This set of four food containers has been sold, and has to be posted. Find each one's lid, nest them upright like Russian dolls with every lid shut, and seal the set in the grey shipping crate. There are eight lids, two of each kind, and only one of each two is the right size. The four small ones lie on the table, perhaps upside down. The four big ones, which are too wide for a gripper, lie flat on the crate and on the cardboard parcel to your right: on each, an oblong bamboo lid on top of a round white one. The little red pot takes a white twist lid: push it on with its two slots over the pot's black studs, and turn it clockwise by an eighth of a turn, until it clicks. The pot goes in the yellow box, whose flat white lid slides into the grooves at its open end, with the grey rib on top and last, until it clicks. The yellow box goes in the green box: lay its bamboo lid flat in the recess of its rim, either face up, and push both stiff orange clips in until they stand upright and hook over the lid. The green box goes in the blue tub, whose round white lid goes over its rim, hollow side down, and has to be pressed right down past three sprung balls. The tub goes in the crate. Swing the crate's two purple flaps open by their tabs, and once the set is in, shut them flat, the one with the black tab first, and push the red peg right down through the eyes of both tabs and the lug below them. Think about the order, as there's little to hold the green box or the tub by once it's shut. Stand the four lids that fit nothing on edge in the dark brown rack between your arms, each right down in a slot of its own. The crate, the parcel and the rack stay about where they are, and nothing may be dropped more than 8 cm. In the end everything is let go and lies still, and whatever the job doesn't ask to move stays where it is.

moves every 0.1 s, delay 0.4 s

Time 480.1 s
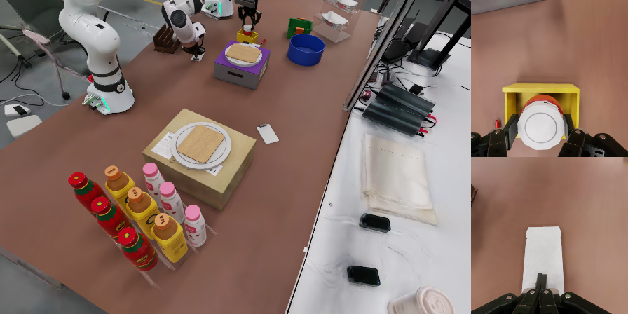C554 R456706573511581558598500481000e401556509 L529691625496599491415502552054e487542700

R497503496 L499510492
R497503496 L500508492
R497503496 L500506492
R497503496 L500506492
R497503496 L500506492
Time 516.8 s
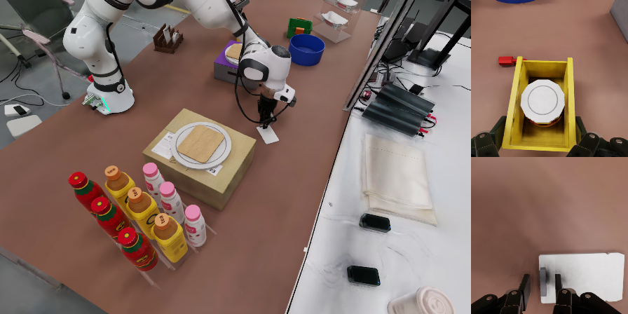C554 R542709447500600500537500407033e443582472 L525702626549582470448500415074e497544690

L497502500
L497502500
L497502500
L497502500
L497502500
L497502500
L497502500
L497502500
L497502500
L497502500
R500499500500499500467 L497502500
R500499500500499500467 L497502500
R500499500500500500468 L497502500
R500499500500500500483 L497502500
R500499500500500500494 L497502500
R500499500500500500494 L497502500
R500499500500500500494 L497502500
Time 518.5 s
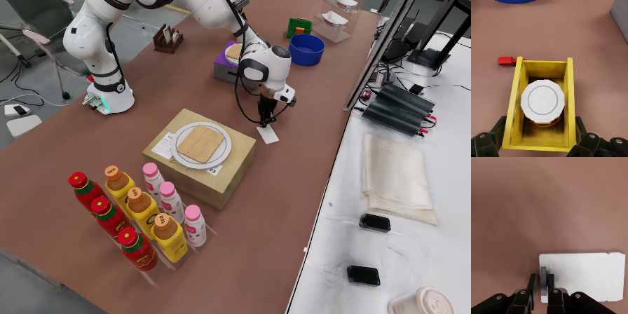C554 R542709447500600500537500407012e443581472 L525702626549582470448500415074e497544690

L497502500
L497502500
L497502500
L497502500
L497502500
L497502500
L497502500
L497502500
L497502500
L497502500
L497502500
L497502500
L497502500
L497502500
L497502500
L497502500
L497502500
R500484500 L500490499
R500468500 L502479497
R497453503500496500494 L507466494
R493444505499492500494 L514453492
R488454507499488500494 L525443488
R483469508498485500494 L533438487497502497490
R479484510497482501494 L536437486497502497490
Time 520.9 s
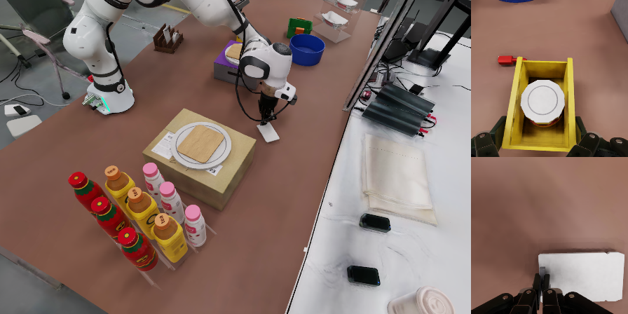C554 R543702448500600501538501407007e441579472 L524702626548583472449500414074e496544692

R481496507496486501493 L527449491497502497490
R482500507496486501494 L521453486497504497490
R483499507496485500493 L516454480497506497490
R483498508496483500493 L515452473497507498490
R487497506496487499494 L514457477497506498490
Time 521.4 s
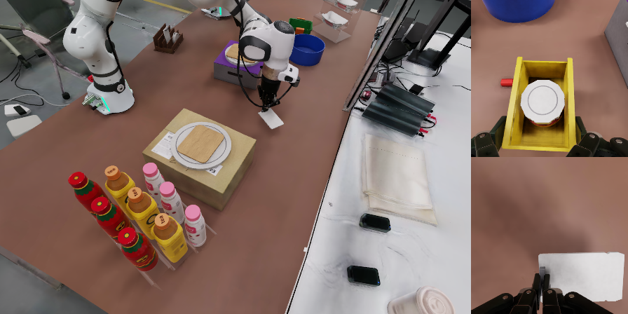C554 R541688451501600503551502414007e435571472 L531690620547584473449501414074e490542700

R487496506496486498494 L512456471496508498490
R486496506496485498494 L507457466496510497490
R485496508496483498494 L504454459496512497490
R487498506496487498493 L503459466496510497490
R487497507497486498494 L503460464496510498490
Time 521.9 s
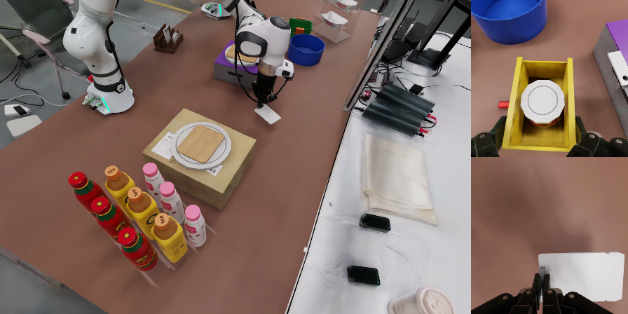C554 R536687456499600503567503425007e432567473 L537679612546584471445501416074e487541704

R486497507497485498494 L504460463497511499490
R485496507496483498494 L504458458497512499490
R488497505496486498493 L505464464497510499490
R487497506496486498494 L504466462497511499490
R487496507497484498494 L503467459497513499490
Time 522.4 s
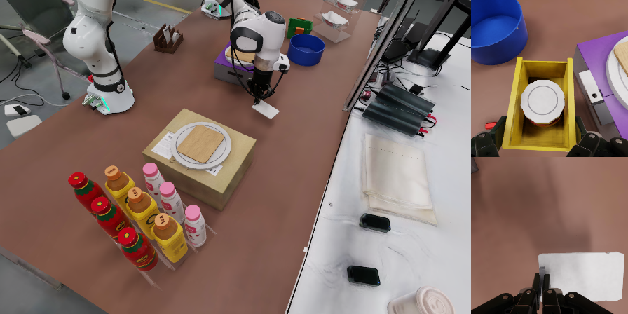C554 R532685460498600503579503439007e428564473 L536670600543583466437501423074e487541705

R486496508497482498493 L504464454497515499490
R488497505497487498493 L505469462497512500490
R486496506497485497493 L504469460497516500490
R484495508496481497494 L503469457497520500490
R485496507496483497494 L503470461496519499490
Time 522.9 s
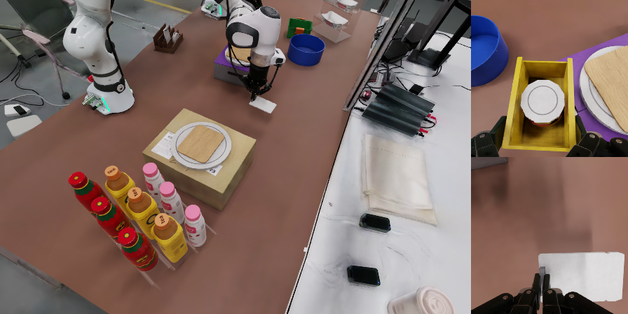C554 R529684463498600503588503453007e425561474 L536663589539583461428501430074e489541704

R482493511497480498494 L503472460495521499490
R479492514497477497494 L502473460495524499490
R476490516497474497494 L501475463495524498490
R481493511497481497493 L504476470494521497490
R479492512497480497494 L505477473494519497490
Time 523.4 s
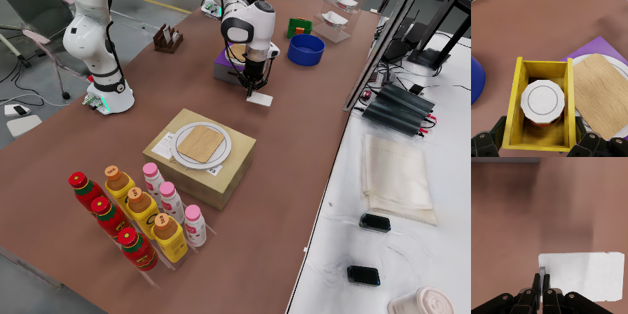C554 R524682467498600503596503472007e421558475 L535658577530584455416501445074e493542699

R486495505497486497494 L506477478494516497490
R483494510497483497494 L507477479494516497490
R487496506497487497493 L508477482493514497490
R483493511497483497494 L508479480494518497490
R477490516497479497494 L507483481494522497490
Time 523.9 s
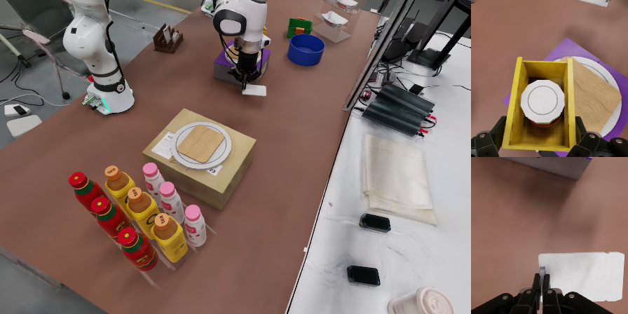C554 R518678474498600503600502498007e414554476 L532658567515585450405498469074e496543694

R471487522497475497494 L506485479495525497490
R467485527497474497494 L506486480494526497490
R464483529497475497494 L507487480494525498490
R469486522497480497494 L510485484494519498490
R469486522497482497494 L512485486494517498490
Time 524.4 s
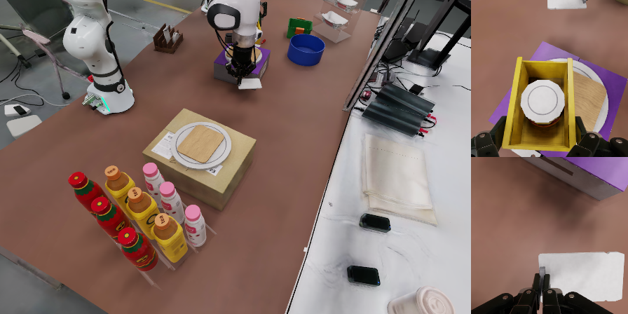C554 R512676480497600503598502519007e408551477 L529658562502584446400497492074e495544689

R468486522497483497494 L512484487494516498490
R466485525497483497494 L512484488494517498490
R464484528498483498494 L512484487493517498490
R462483529498483498494 L512485487493518498490
R462482530498483498493 L511485486493518498490
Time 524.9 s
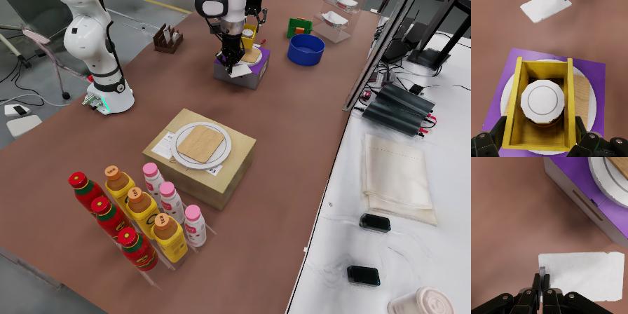C554 R501670491498600502589501545007e397547478 L525662558486584448402496521074e497546683

R472486521499488498494 L513483487493512498490
R480492526500489498493 L512485486493515499490
R487497533500489498493 L509487485493519499490
R492501528500492499493 L510485486493516499490
R502507527501495499494 L512488485493516498490
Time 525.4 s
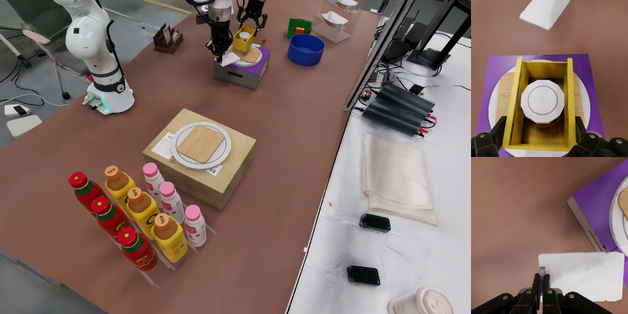C554 R490665502499600500577501563007e386544480 L523665557474584453410496542074e499548679

R511511523 L512491485493517498490
R515512518 L512489487493514498490
R516511515 L514493488493510498490
R514508512 L515494490493507497490
R512505510 L514495492493505497490
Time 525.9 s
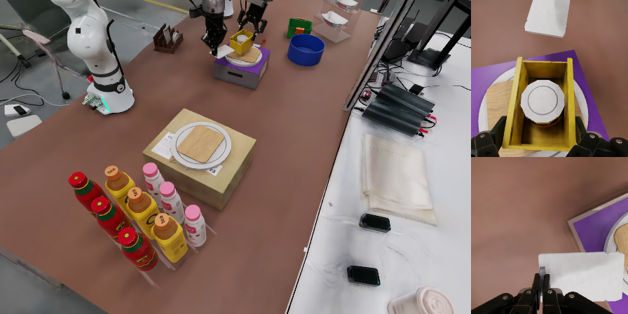C554 R485663512500600499570501572007e381544481 L521668554463583459420494560074e502551673

R511503509 L514489492493503498490
R510503508 L514489493494502498490
R509503508 L514492493494501498490
R507503507 L513494493494501498490
R505503505 L513495493494501498490
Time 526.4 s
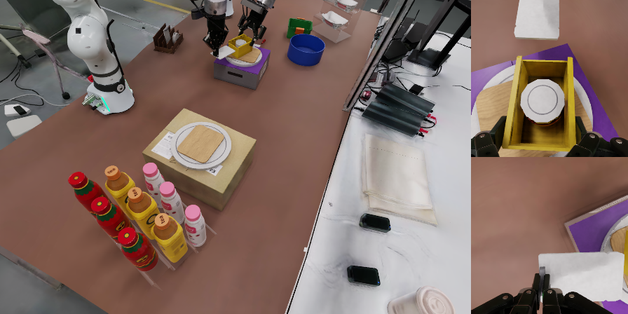C554 R486666514499600499569501573007e385544481 L521673553459583462427495568075e504554669

R504502502 L513498493494501498490
R502501499 L513501493494501498490
R501499497 L513503493494500499490
R500499497 L513503494495500498490
R499499498 L514503494495500498490
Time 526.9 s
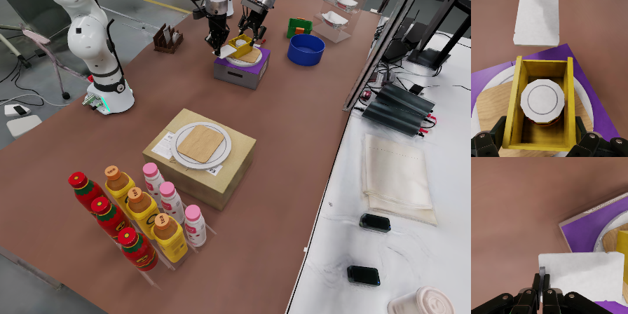C554 R488666516500600500569500572007e386544482 L521673553459583462428496569074e504554668

R499499499 L514503494495500498490
L514503494495500498490
R499499499 L514503494495500498490e499503495
R499499498 L514503494496500498490e499503495
R499499498 L514503495496500498490
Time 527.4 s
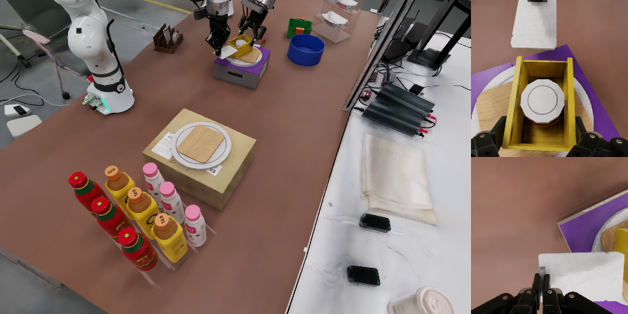C554 R489667516500600501570499572007e387545482 L521673553458582462428496569074e504554668

R499499498 L514503495496500497490
R499499498 L514503495496500497490
R499499498 L514503495496500497490
R499499498 L514503495496500497490
R499499498 L514503495496500497490
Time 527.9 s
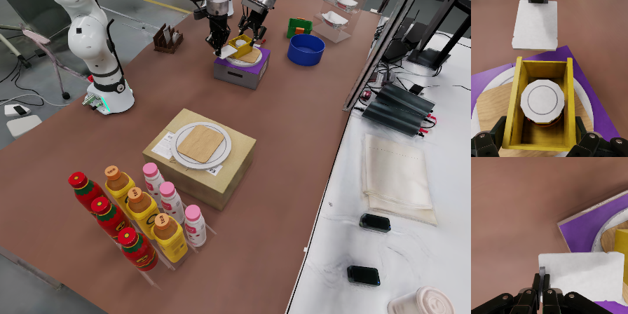C554 R489667516500600501570499572007e387545482 L521673552458582461428496569074e504555668

R499499499 L514503495496500497490
R497499501 L512503496496500497490
R495499503 L509503497496500497490
R493500506 L507503498496500497490
R491500507 L505503499496500497490
R490501507499500500493 L503502501496500497490
R489501507 L500502502496500497490
R490501505 L501502502496500497490
R492501503 L501502502496500497490
R493500501 L502502503496500497490
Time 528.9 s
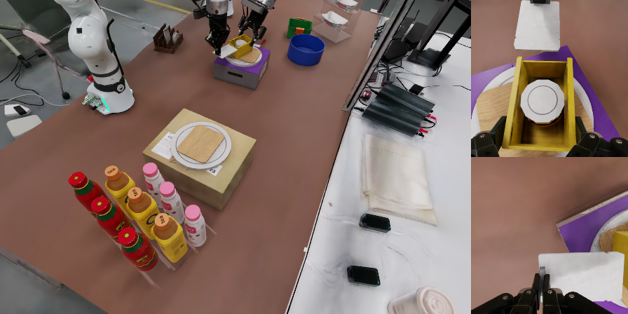C554 R488666517500600500570500572007e387545482 L521673552458582461428496569074e504555668

R494500500 L503502504496500497490
R494500500 L503502504497500498490
R494501500 L503502504497500498490
R495501500 L503502504497500498490
R497500499 L503502504497500498490
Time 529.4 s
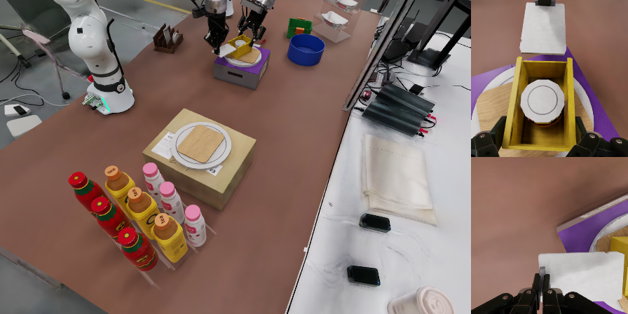C554 R487666519500600500570500572007e386545482 L520673552458582461428496569074e504555668

L503502504497500498490
L503502504497500498490
R501500498 L503502504497500498490
R501501499 L503502504497500498490
R501501499 L503502504497500498490
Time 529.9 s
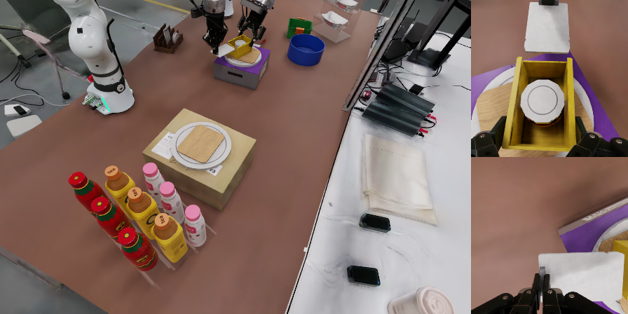C554 R486667519500600499570500572007e385544482 L520673552458582461428496569074e504555668

L503502504497500498490
L503502504497500498490
L503502504497500498490
L503502504497500498490
R502501502501500501494 L503502504497500498490
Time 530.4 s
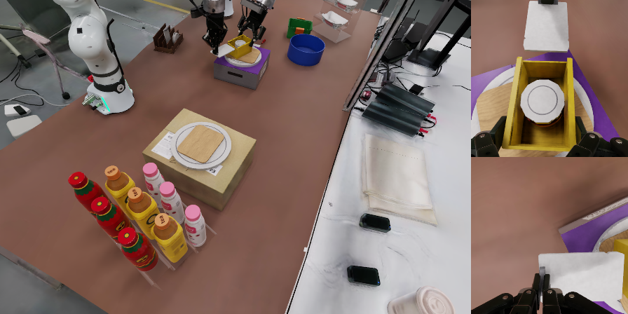C554 R486666519500600499570500572007e385544482 L520673552458582461428496569074e504555668

R503502502502501502494 L503502504497500498490
R503503503503501503494 L503502504497500498490
R504504504504501504494 L503502504497500498490
R503504505504501504493 L503502504497500498490
R503504507504501504494 L503502504497500498490
R502504508504500504494 L503502504497500498490
R502503508504500504494 L503502504497500498490
R505503510503500503494 L503502504497500498490
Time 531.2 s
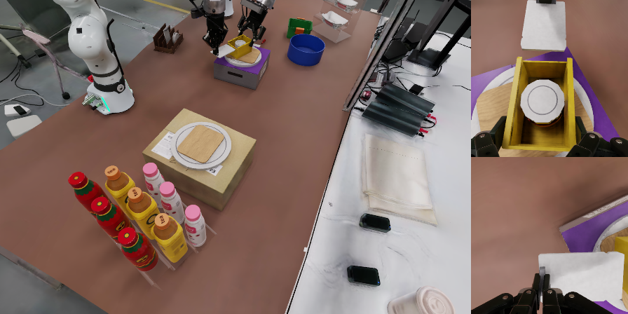C554 R486666518500600499571500571007e385544482 L520673552458582461428496569074e504555668

R507503512503500503494 L503502504497500498490
R509502513503500503494 L503502504497500498490
R510502514503500503494 L503502504497500498490
R510502515503500503494 L503502504497500498490
R509502516502499503494 L503502504497500498490
R508502516502499503494 L503502504497500498490
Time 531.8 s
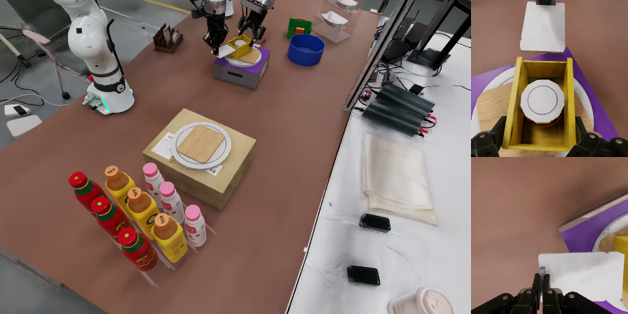C554 R487667518500600500571500570007e386544482 L520673552458582461428496569074e504555668

R508502517502500503494 L503502504497500498490
R510501518502500503494 L503502504497500498490
R513502521 L503502504497500498490
R518502526 L503502504497500498490
R523502530 L503502504497500498490
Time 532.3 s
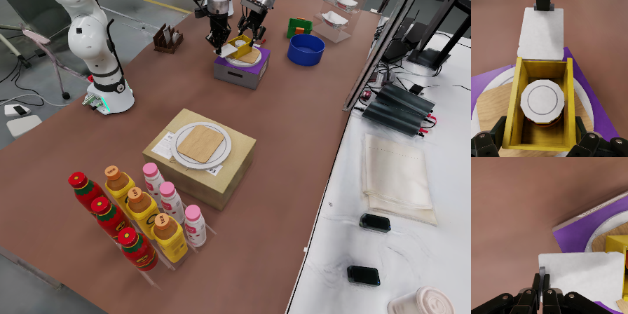C554 R489667520499600501571500570007e389545483 L520673552458582461428496569074e504555668

R528503535 L503502504497500498490
R533503540503499498494 L503502504497500498490
R538503544503499497494 L503502504497500498490
R542503548503499496494 L502502503497500498490
R544502551504498495494 L500501501496500498490
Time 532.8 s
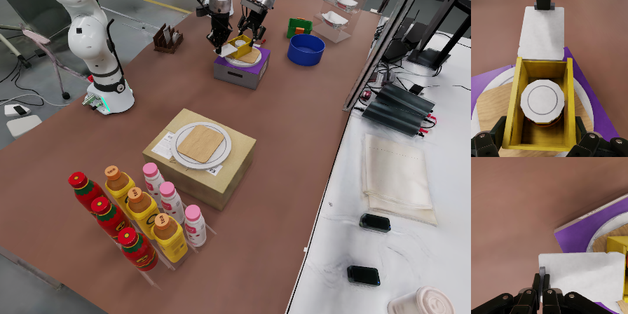C554 R489667520495600500571504570007e391546483 L520673552458582461428496569074e504555668

R546502553504498495494 L497500499496501498490
R547502555505498494494 L495499498496501498490
R548502558505497493494 L493499497496502498490
R545502556505497493493 L491499495496502498490
R543502553505498493493 L489498494496502498490
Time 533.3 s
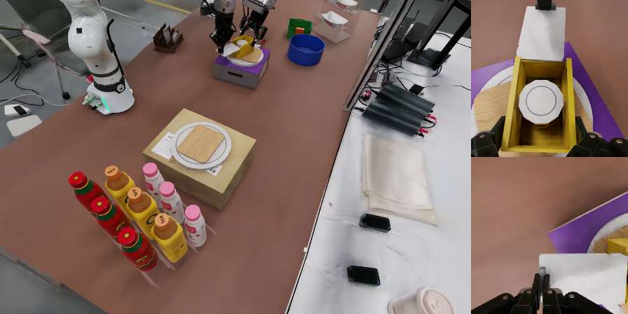C554 R492667523491600498572507569007e397547484 L523674554459582461427496568075e504554668

R544501555506498492493 L488498493496502498490
R546501558506498492493 L488497493496503498490
R545501557507498491493 L487497493496503498490
R544502557507498491493 L486497492496503498490
R545502559508498491493 L485497492495503498490
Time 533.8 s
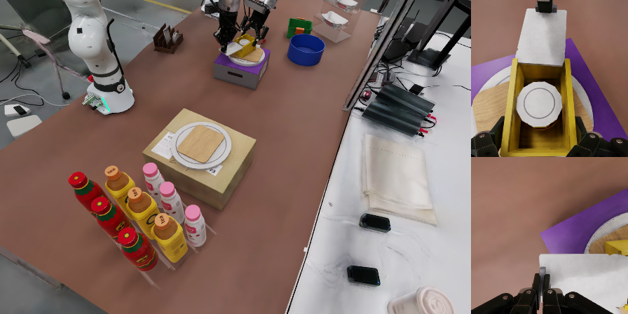C554 R495667525489599497572510569007e401549485 L524674555460583460426496567075e504554669

R544501558508498491493 L484497491495503498490
R544501558508498490493 L484497491495503498490
R543501557508498490493 L483497490495503498490
R543501557508498490493 L483497490495503499490
R543501557508498490493 L483497490495503499490
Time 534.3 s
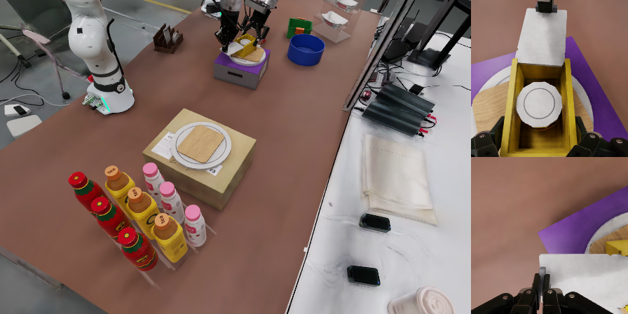C554 R496667525488599496572511569007e403549486 L525674555460583460426496567075e504554669

R543501557508498490493 L482497490496503499490
R544500559508498490493 L482497490496503499490
R544500559508498490493 L482497490495503499490
R544500558508498490493 L482497490495503499490
R544500558508498490493 L482497489495503499490
R543500558508498490493 L481496489495503499490
R543500558508498490493 L481496489495503499490
R543500558508498489493 L481496489495503499490
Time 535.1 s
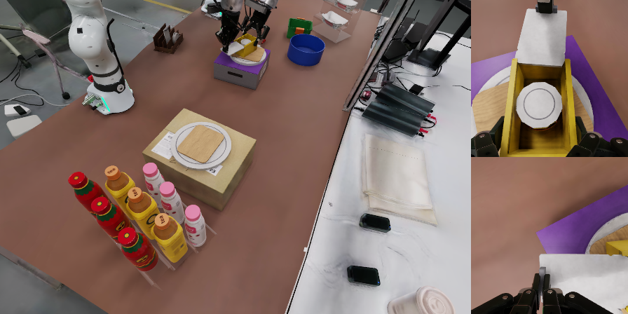C554 R497667526488599496572512569007e404550486 L525674555460583460426496567075e504554669

R543500557508498489493 L481496489495503499490
R543500557508498489493 L481496489495503499490
R543500557508497489493 L481496489495503499490
R543500557508497489493 L481496489495503499490
R545500559508497489493 L481496489495503499490
R545500559508498490493 L481496489495503499490
R544500559508498490493 L481496489495503499490
R544499559508498490493 L481496488495503499490
R544500558508498489493 L480496488495503499490
R544500558509498489493 L480496488495503499490
R544500558509498489493 L480496488495503499490
R544500558509497489493 L480496488495503499490
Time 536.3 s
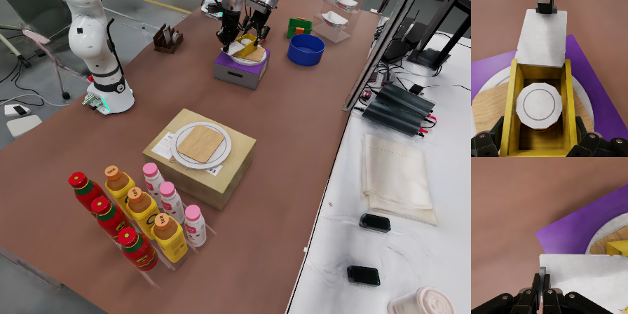C554 R497668526488599495572512568007e404550486 L526675556460583460426496567075e504554669

R543500558509497489493 L480496488495503499490
R543499558509497489493 L480496488495503499490
R543499558509498489493 L480496488495503499490
R543499558509498489493 L480496488495503499490
R543499558509498489493 L480496488495503499490
R543499558509498489493 L480496488495503499490
R500500500500500500493 L480496488495503499490
L480495488495503499490
R496500497 L480495488495503499490
R499500498 L482495489496503499490
L484495490496503499490
L485495491496503499490
R503501500 L486495491496503499490
R503501500 L487495492496503499490
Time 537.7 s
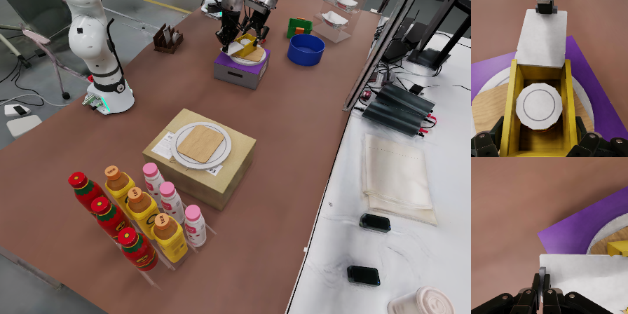C554 R496668526486599494572514568007e404550486 L525675555460583460426497567075e504554669

R503501501 L487495492496503499490
R500501497502499497493 L487495492496503499490
R496501494503498495493 L487495492496503499490
R493500491503497494493 L487495492496503499490
R489499489503497493493 L487495492496503499490
R488497487503497494493 L491493493496502499490
R487495485503497494493 L497491496496501499490
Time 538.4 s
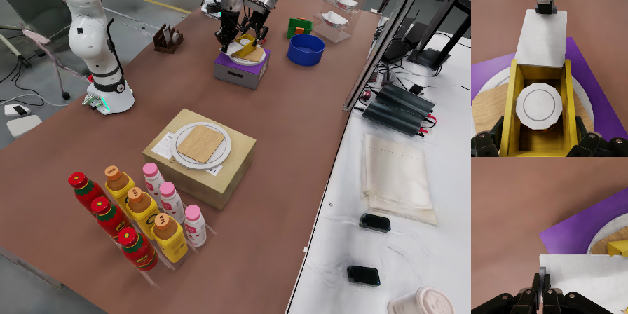C554 R496668526487599495572513569007e403549486 L524675555460583460426497567075e504554669

R488493483503498495493 L502489497496499499490
R489492483503498496493 L505487499496499499490
R488492485502498498493 L507486499496498499490
R487495491 L508486499496498499490
R487496494502498500493 L508486499496498499490
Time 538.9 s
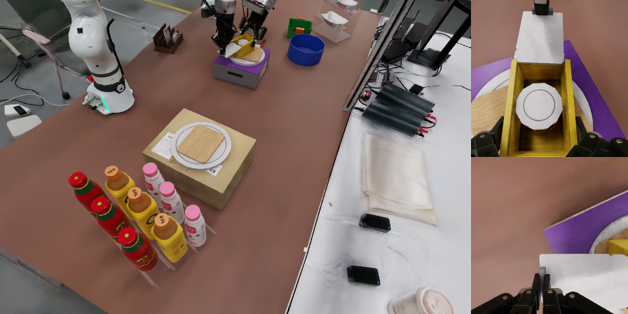C554 R494669523496600497569505572007e397547485 L522675554460583461427497568075e504554668

R488497494502498500493 L508486499496498499490
R488498493502498499493 L508486499496498499490
R488497492 L508486499496498499490
R488497495 L508486499496498499490
R489497497 L508486500496499498490
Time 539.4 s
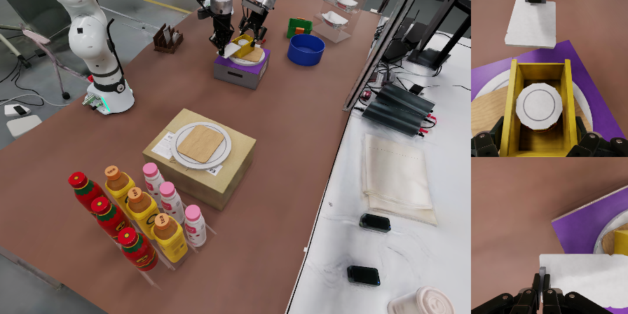C554 R492667518501600499569500572007e391545483 L522675554460583461427497568075e504554668

R491498499 L506487500496500498490
R492499500 L503489501497500498490
R492499500 L500493502
R493499499 L498497502
R494498499 L498500501
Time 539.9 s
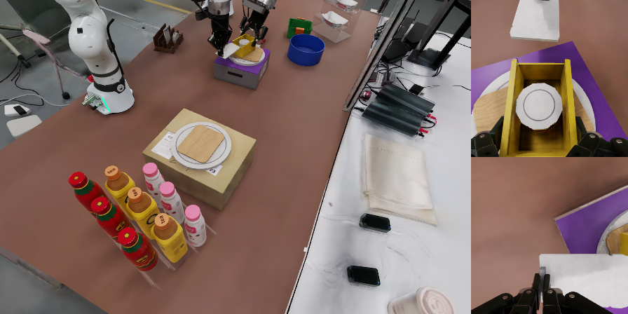C554 R492667516502600499569499573007e388545482 L523674553460582459425498567075e504554669

R496498500
R497499501 L501502499
R498500501 L502501499
L502501499
L501501498
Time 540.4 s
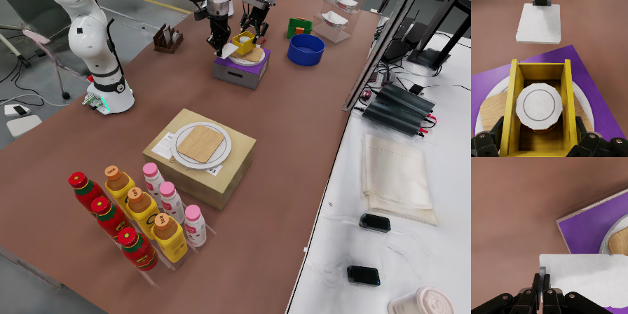C554 R490666516502600500568498573007e387545482 L523671554461582457426500567075e503553671

L501501498
L500501498
L500501498
L500501498
R503499502498499503493 L500505498502500499490
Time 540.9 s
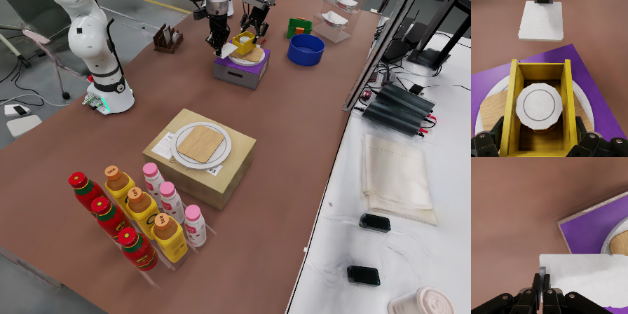C554 R489666516501600500568499574007e387545482 L524671554462582457425500567075e503553671

R505499504497499506493 L500508498504500497490
R508498506495498508493 L500508498504500497490
R514499507494498508493 L501508498504500497490
R517503507493498508493 L502506499504499498490
R519506505492498507493 L504505499504499498490
R518508502493499505493 L505506499504499498490
R516508500494500502493 L505508499503499498490
